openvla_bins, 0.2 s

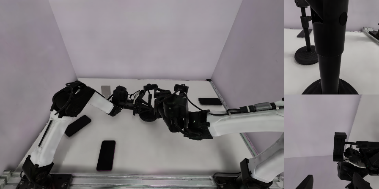R 65 4 598, -26 -52 81, 7 83 55, 57. L 44 75 777, 99 15 2, -8 61 -79, 17. Camera 661, 1 -75 -66

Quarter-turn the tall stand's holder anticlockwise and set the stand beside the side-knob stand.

128 128 128 128 128 128 150 128 129 128 128 128 129 10
